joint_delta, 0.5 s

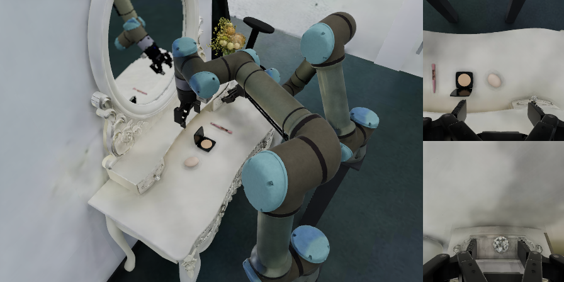R joints 76 -61 131 -205 -81 -10, 616 -280 47, 70 0 -71, 0 100 0, 61. L joints 59 -81 84 -94 -91 -30, 548 128 286, -1 0 -100, 0 100 0, 87. Camera 60 790 1158, 33 -55 -77, -85 -52 1

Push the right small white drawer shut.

R502504491505499502499 L500500500500500500501
